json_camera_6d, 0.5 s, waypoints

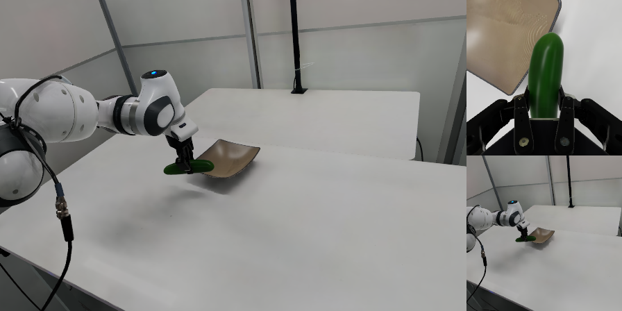R -145 37 1034, 18 72 67, -5 69 -72, 43. Camera 677, -18 -83 -53
{"arm": {"position": [-0.145, 0.037, 1.034], "rotation": [0.983, -0.091, -0.161, -0.055, 0.688, -0.724], "gripper": 0.043}}

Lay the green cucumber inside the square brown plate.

{"arm": {"position": [-0.085, 0.005, 1.096], "rotation": [0.983, -0.174, -0.049, 0.095, 0.729, -0.678], "gripper": 0.003}}
